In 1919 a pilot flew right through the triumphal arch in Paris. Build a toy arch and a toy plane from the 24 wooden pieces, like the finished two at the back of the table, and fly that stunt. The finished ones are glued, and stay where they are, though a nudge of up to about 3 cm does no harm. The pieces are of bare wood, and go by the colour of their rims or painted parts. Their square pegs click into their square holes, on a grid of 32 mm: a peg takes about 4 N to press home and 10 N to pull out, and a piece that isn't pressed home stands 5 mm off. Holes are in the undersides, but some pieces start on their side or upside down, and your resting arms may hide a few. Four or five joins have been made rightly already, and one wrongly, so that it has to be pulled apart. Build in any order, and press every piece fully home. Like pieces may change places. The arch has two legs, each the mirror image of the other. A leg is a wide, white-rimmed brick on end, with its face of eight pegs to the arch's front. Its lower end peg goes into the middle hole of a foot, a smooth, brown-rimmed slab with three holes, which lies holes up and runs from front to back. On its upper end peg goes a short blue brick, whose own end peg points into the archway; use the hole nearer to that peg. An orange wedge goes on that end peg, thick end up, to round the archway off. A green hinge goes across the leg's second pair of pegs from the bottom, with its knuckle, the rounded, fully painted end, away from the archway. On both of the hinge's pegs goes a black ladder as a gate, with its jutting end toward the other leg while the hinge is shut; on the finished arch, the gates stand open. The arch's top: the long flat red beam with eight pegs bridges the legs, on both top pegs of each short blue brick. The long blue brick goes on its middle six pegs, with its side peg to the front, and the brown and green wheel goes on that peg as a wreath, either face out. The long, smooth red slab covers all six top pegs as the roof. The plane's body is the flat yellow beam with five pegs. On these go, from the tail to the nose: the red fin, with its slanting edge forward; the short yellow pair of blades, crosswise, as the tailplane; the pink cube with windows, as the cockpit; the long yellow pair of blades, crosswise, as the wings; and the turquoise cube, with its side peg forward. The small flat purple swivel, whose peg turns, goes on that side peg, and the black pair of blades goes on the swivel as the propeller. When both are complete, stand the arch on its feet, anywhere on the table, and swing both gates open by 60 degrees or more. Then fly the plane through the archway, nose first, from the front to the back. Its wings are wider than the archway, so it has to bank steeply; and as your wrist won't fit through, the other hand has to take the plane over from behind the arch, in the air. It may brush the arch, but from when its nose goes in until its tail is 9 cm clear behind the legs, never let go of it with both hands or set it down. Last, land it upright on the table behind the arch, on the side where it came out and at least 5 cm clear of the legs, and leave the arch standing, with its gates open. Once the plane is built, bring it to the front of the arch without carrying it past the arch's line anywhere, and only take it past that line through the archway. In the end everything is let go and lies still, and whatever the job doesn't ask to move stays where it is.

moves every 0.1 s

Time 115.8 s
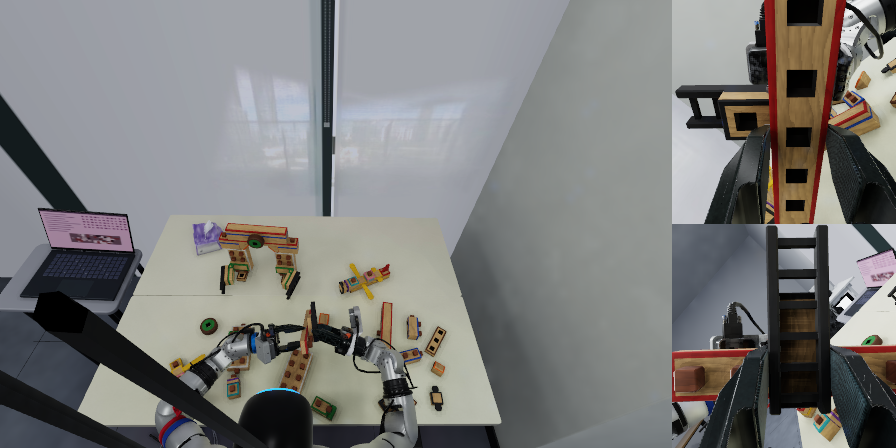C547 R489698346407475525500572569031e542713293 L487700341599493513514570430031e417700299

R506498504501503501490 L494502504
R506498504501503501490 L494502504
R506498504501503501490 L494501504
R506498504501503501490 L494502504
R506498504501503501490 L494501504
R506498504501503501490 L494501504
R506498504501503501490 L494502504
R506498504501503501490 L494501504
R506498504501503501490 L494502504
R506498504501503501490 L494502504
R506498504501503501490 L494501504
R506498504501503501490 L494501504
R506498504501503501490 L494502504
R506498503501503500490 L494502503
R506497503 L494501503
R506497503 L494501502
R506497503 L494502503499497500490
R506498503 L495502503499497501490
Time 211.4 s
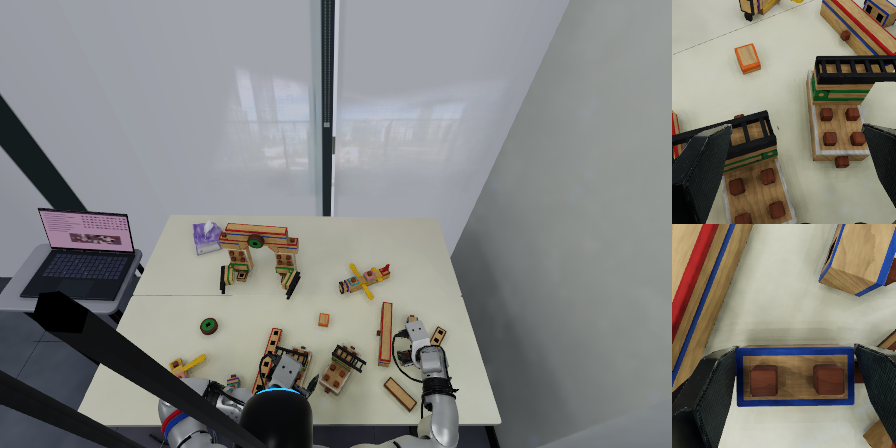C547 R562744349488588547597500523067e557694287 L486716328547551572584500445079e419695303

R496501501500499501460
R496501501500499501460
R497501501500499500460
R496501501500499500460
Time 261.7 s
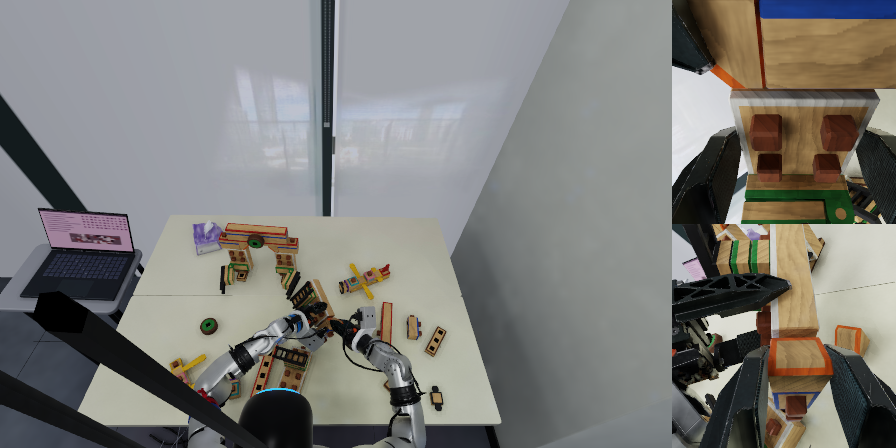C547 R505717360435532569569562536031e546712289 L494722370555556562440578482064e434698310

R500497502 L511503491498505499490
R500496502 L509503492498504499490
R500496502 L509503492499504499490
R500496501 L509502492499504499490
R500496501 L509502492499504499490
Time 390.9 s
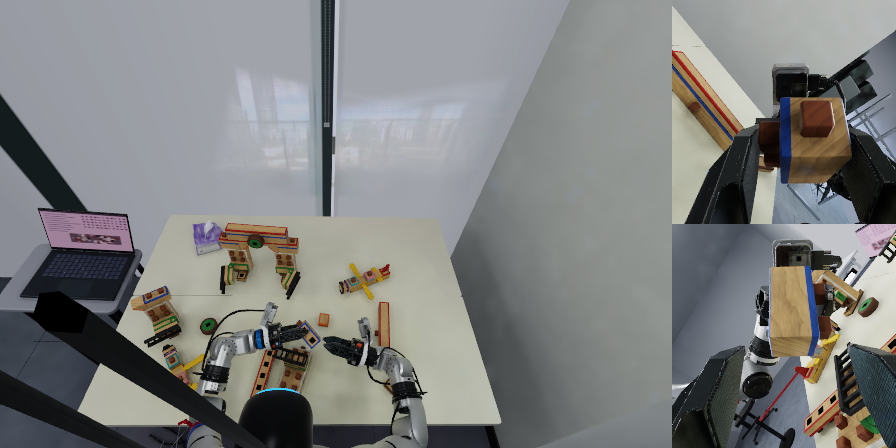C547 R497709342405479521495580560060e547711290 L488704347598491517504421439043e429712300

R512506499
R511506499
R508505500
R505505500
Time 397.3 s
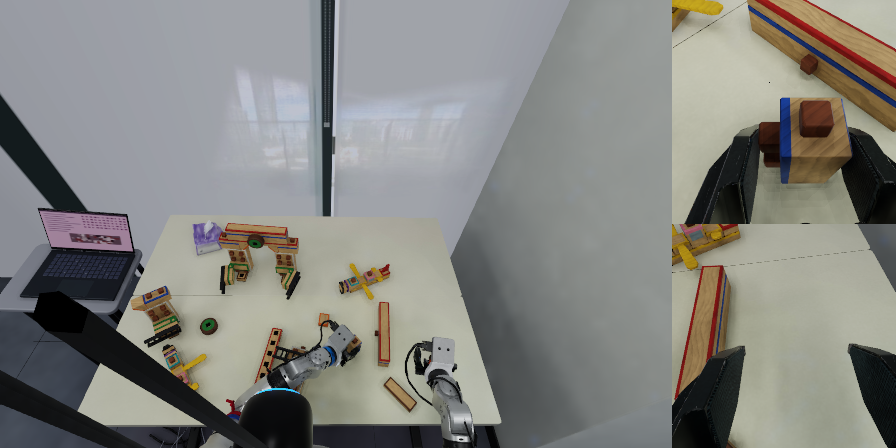C547 R569713338510556583599501487060e561695259 L521738354566551555564501423043e454714303

L500511499
L500510499
L500507499500500499514
L499505499500500500511
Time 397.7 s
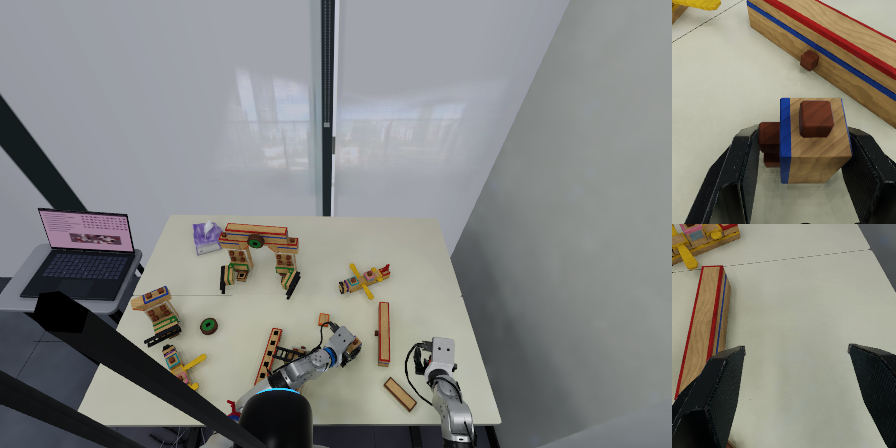C547 R569713338510556583599501487060e561695259 L521740354566550555564501423047e454714303

L498505498499500500510
L498503499
L498503499
L498502500
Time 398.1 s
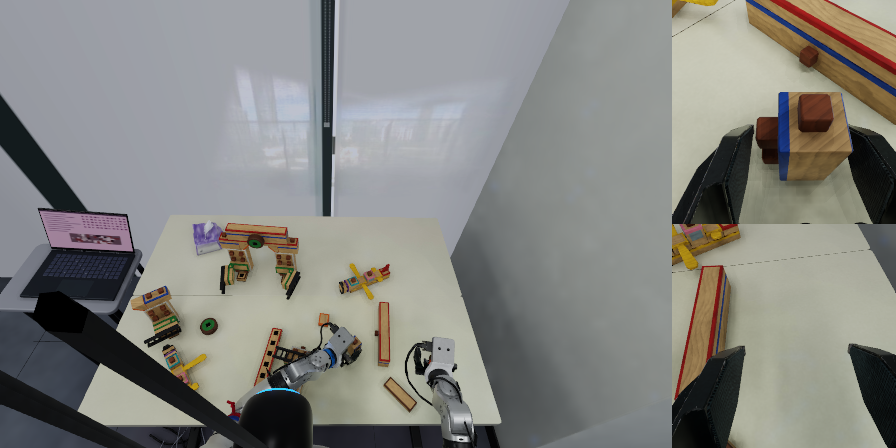C547 R569713338510556583599501487060e561695259 L521741354566551555564500423053e454715302

L499502500
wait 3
L497495498
L495490496
L493482492
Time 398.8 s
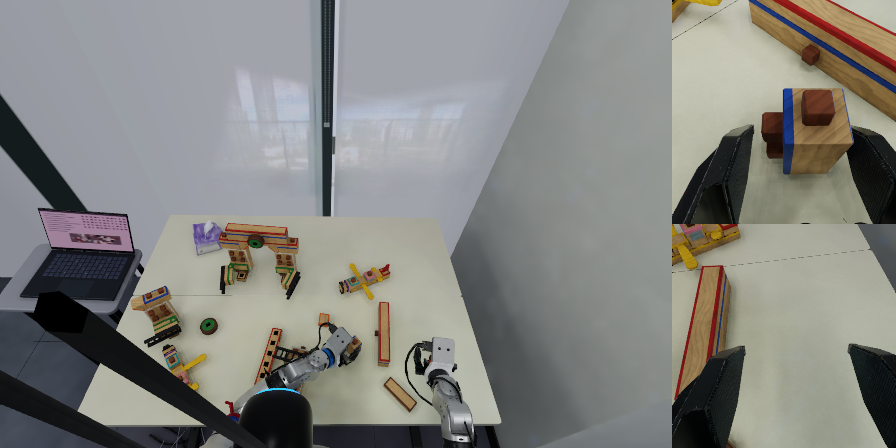C547 R569713338510556583599501487060e561695260 L520739353566551555564501423053e452715302

L492476490
R492498508501503504487 L485471491499499499500
R484496516503507507487 L479467491499498499500
R481498515502506508492 L483474493
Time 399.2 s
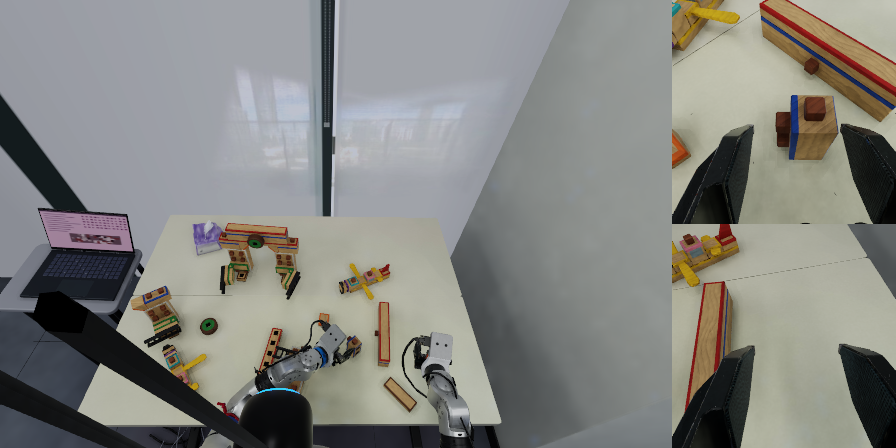C547 R568711341513553584598504483049e561696262 L515731351565551556565501424053e449715303

R476508515499505509500 L477481499499496497500
R472513519498505510500 L470487505499494496500
R465516524498504512500 L463486509499492496500
R464519521496503511500 L462485509500492496500
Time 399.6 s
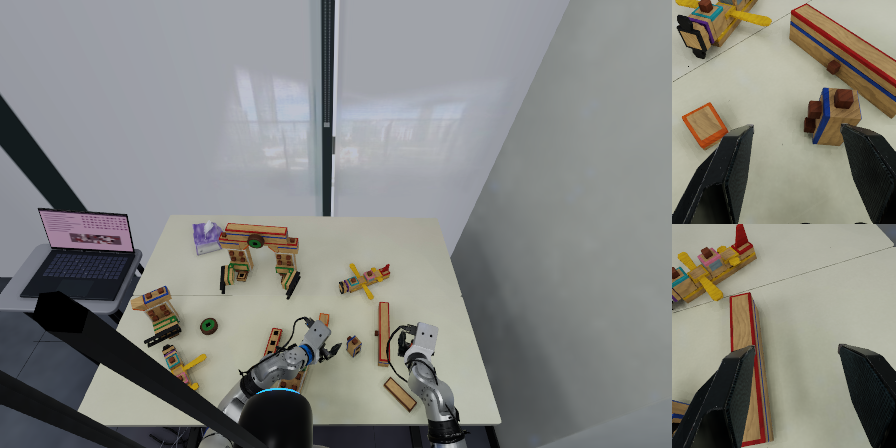C547 R557714349513554583596515476049e559700271 L504725352562549561571498429053e442716302

R465520520494502509500e487519532 L461486508500491496500
R464520519493501508500e484520533 L460487508500491496500
R462519518492499505500 L461486505501491496500
R462518516492498503500 L460486504501491497500
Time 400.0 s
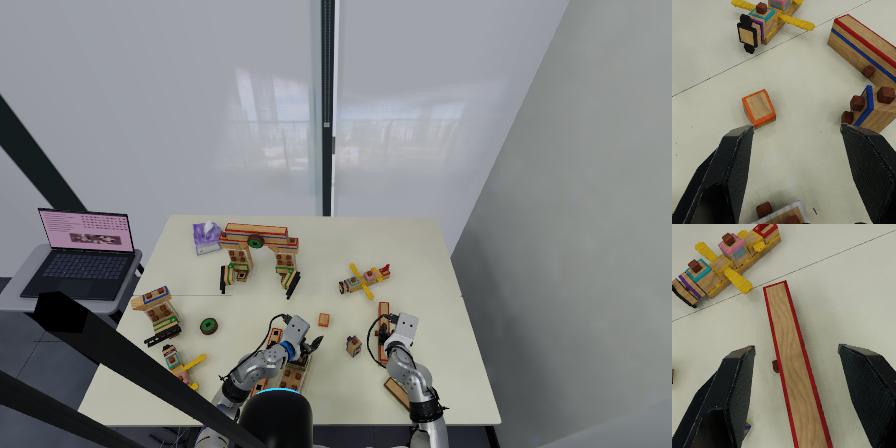C547 R545719356510559580594522473049e554706282 L490721355557546568578495438053e436717299

R460516516492497503500 L460486503501491497500
R459515515493496502500 L460486501501491498500
R458513514493496500500e474510529 L459487498501491499500
R458512513493496499500e471510528 L459487497501491499500
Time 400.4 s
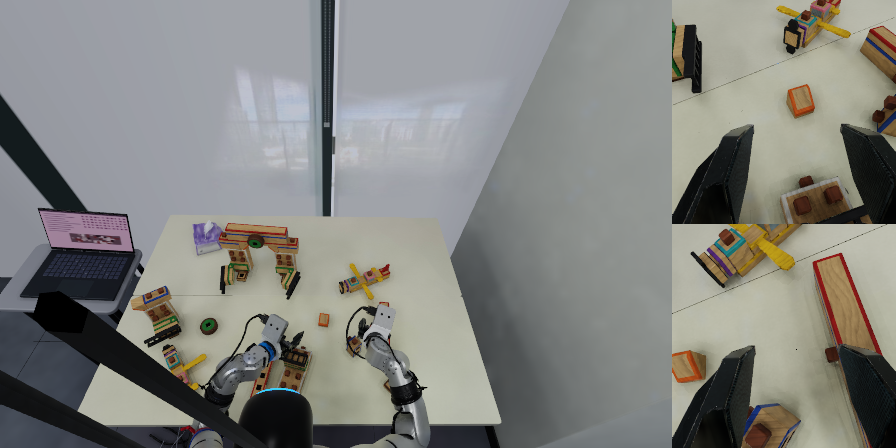C547 R533723361505565576594524474049e548709291 L477717356551545574584495446053e430717297

R459510512494495497500 L459487494501491500500
R462509510494495494500 L460488492501490501500
R459509510494495494500 L460488489500490502500e472490487
R457509509495495493500 L462495486499490503500e467489481
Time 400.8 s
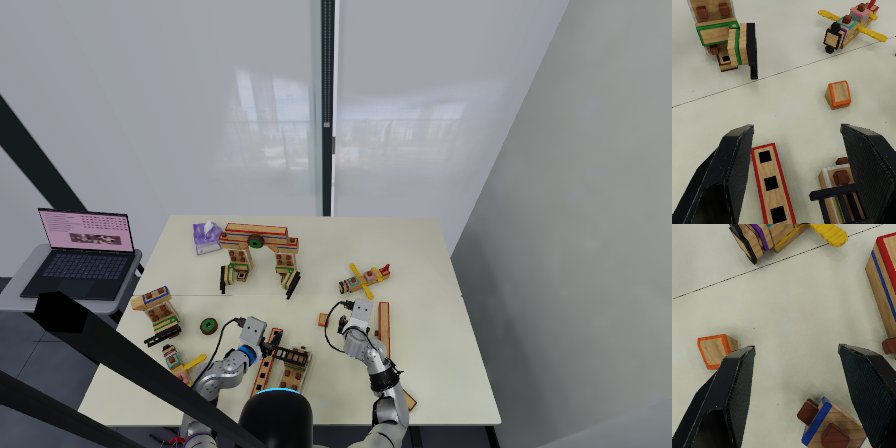C547 R519726365503570571595519477049e538711299 L463713354540544580590497457053e425716293

R457509509496495492500 L465501484498491503500
R461507508497495491500 L475504483498493501500
R472504506499496493500 L479501489500494502500
R478505505500496493500e481499507 L489499495500497501500e487493489
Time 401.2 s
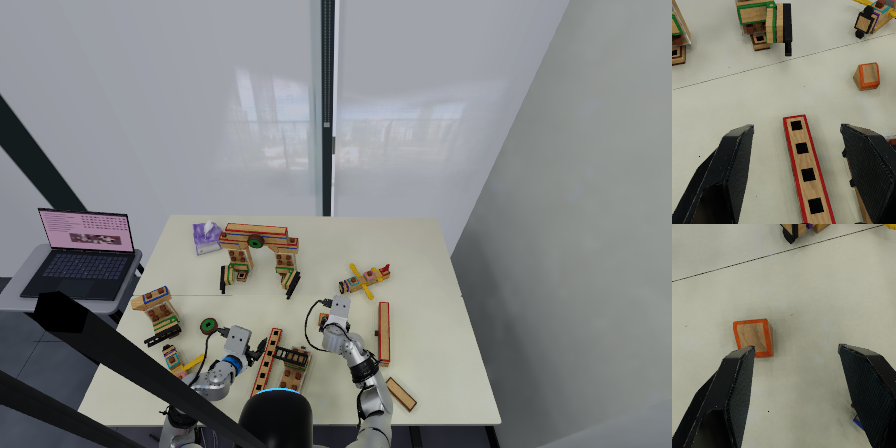C547 R507730367506574567597510480049e529710305 L451714348530547583594501466053e416714286

R480506506501496493500 L495499499e490492494
R480505507502496493500
R485502507502497494500 L501502499
R484501505502497496500 L499502499
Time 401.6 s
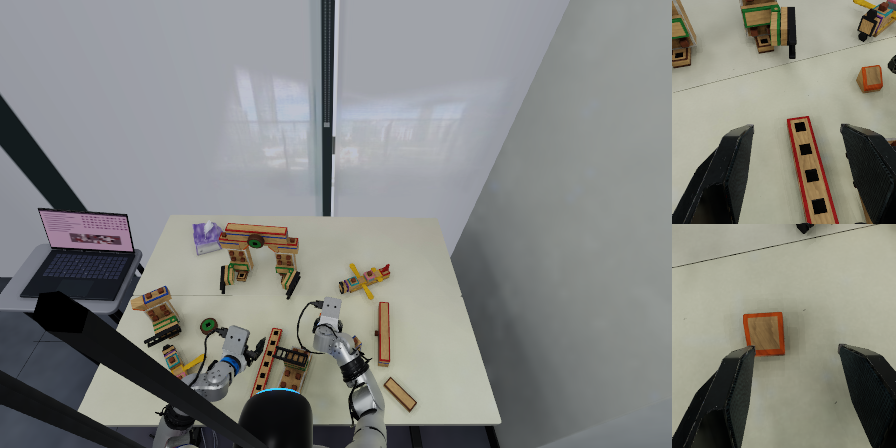C547 R502734368510574567598504481049e524710306 L451713348529546584594501467053e414713285

R485499505502496496500 L499502499
R486498505503496497500 L499502500
R486498505503496497500
R485498505503497497500
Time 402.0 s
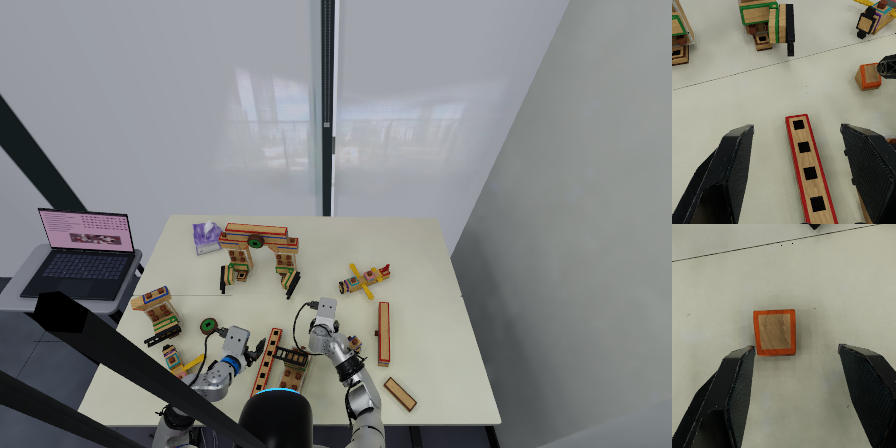C547 R500736369511574567598502482049e522710306 L451714348529547583594501466053e414712285

R486497504502497497500
R489495504502497498500
R492493503502497498500 Le496497497
R492493503503497499500 Le497497497
